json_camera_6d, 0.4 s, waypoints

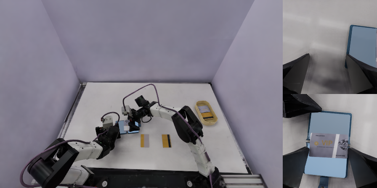R -81 203 923, -78 51 35, -18 -73 66, 85. L -213 250 895, -25 -29 92, 96 -15 22, 83. Camera 857, -1 -66 -75
{"right": {"position": [-0.081, 0.203, 0.923], "rotation": [-0.595, -0.458, -0.660, -0.178, -0.726, 0.665], "gripper": 0.085}, "left": {"position": [-0.213, 0.250, 0.895], "rotation": [-0.077, -0.946, -0.316, 0.964, -0.151, 0.217], "gripper": 0.083}}

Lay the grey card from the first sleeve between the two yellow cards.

{"right": {"position": [-0.067, 0.203, 0.922], "rotation": [-0.582, -0.445, -0.681, -0.207, -0.729, 0.653], "gripper": 0.081}, "left": {"position": [-0.215, 0.251, 0.895], "rotation": [-0.060, -0.953, -0.298, 0.963, -0.134, 0.234], "gripper": 0.084}}
